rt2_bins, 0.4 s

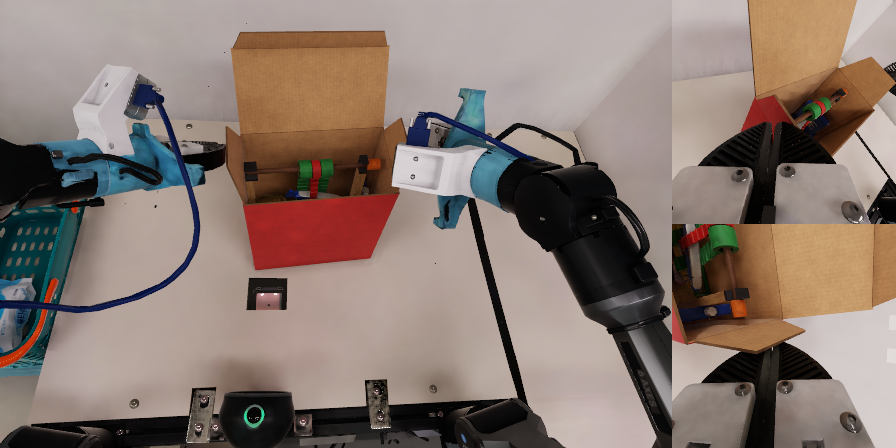R 353 -177 285, 75 25 -62, 65 -5 76, 0. L 338 96 279, 56 -65 -52, -52 -76 40, 0. Camera 2 -1 711, 47 -12 -88, -5 -99 10

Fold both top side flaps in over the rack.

0 126 162 115 137 127 128 255 130 91 116 122 130 128 255
